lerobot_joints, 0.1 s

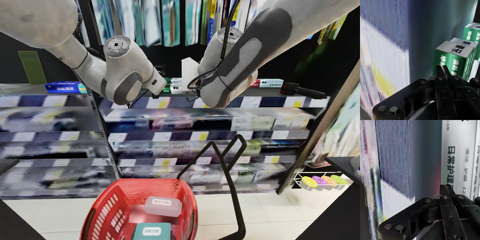R joints -57 -56 120 -130 44 183 127, 432 -101 21, 76 12 -63, 64 0 77, 3. L joints -123 61 56 -127 -56 190 57, 429 82 25, 82 -18 -54, 56 3 83, 4. Camera -217 -4 198, 88 -2 -47, -2 -100 1
{"right_j1.pos": -56.9, "right_j2.pos": -56.5, "right_j3.pos": 119.8, "right_j4.pos": -130.4, "right_j5.pos": 44.4, "right_j6.pos": 182.6, "right_j7.pos": 126.6, "right_grip.pos": 4, "left_j1.pos": -122.6, "left_j2.pos": 60.5, "left_j3.pos": 56.2, "left_j4.pos": -127.2, "left_j5.pos": -55.9, "left_j6.pos": 190.3, "left_j7.pos": 57.2, "left_grip.pos": 4}

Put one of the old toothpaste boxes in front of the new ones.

{"right_j1.pos": -53.2, "right_j2.pos": -49.1, "right_j3.pos": 118.1, "right_j4.pos": -140.7, "right_j5.pos": 44.0, "right_j6.pos": 187.9, "right_j7.pos": 123.7, "right_grip.pos": 17, "left_j1.pos": -119.7, "left_j2.pos": 50.4, "left_j3.pos": 51.8, "left_j4.pos": -137.3, "left_j5.pos": -51.7, "left_j6.pos": 201.5, "left_j7.pos": 59.8, "left_grip.pos": 18}
